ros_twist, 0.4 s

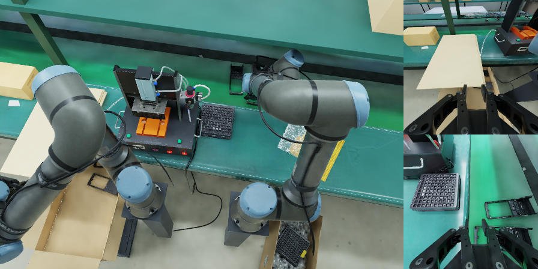R 546 -172 810, 2 50 -87, 100 -4 0, 36. L -18 609 881, 70 -6 -71, -8 -100 0, 39. Camera -271 -56 1899, 47 6 -88, 13 -99 0

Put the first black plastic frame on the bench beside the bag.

right_twist: {linear: {x: 0.112, y: 0.077, z: -0.051}, angular: {x: 0.00, y: 0.01, z: 0.20}}
right_gripper: {position: 0.036}
left_twist: {linear: {x: -0.053, y: -0.021, z: -0.291}, angular: {x: -0.01, y: -0.11, z: -0.05}}
left_gripper: {position: 0.037}
